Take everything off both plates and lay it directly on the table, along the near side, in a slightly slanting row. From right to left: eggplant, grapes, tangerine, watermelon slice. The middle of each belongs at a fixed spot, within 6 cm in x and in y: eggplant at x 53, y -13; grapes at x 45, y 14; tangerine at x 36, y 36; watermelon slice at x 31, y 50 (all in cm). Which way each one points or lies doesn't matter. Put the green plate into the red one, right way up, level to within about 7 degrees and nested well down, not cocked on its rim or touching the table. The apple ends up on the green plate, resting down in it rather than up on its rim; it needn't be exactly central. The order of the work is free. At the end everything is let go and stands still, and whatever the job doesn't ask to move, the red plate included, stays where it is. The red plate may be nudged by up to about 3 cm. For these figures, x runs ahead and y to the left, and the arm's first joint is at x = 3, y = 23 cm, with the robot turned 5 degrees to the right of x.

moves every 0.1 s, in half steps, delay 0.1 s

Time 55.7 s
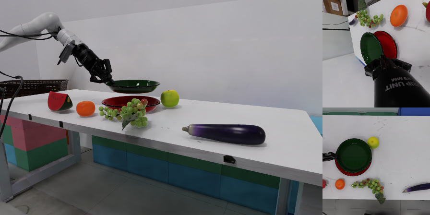C512 R446532479570567476436574522007e307492479

R496532500
R501534497501500502493
R496538497
R498526496
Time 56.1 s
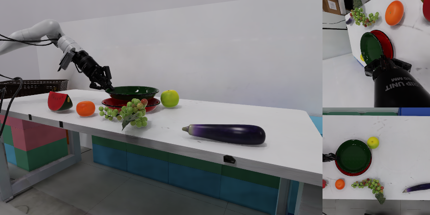C512 R445539480570568477436573522007e305494478

R499522498501500506493
R499520498501502511493
R499518498502502508493
R499516498501500506493
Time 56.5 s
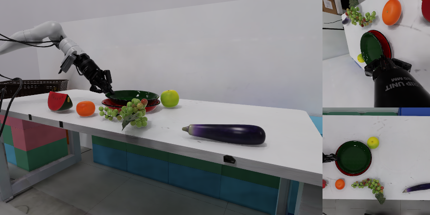C512 R445543480567571477433571523007e306493478

R498514496501500506493
R499514498503502505493
R499514498503502505493
R499514498501500506493
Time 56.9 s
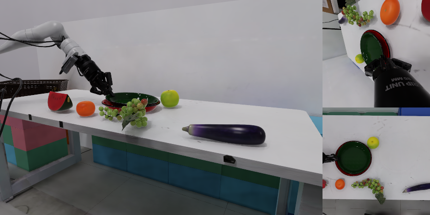C512 R445545480565573478431568524007e308491479

R498510496
R498508496
R496506497
R496506497
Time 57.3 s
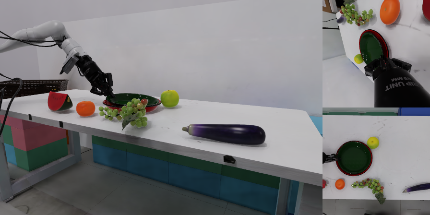C512 R445546480563574478430567524007e309489480

R496506497
R496506497
R496506497
R498506496
R498504496
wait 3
R499502498501500502514
R500502500501500502508
R500500500500500500505
